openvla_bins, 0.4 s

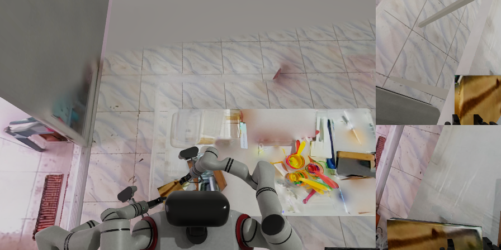R -9 291 1208, -31 49 82, 84 -25 47, 46. L -127 382 1174, 53 5 85, 72 -55 -42, 25. Camera 1254, -1 -36 -93

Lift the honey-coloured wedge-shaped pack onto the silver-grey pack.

126 119 102 128 127 128 184 130 117 102 129 130 126 103
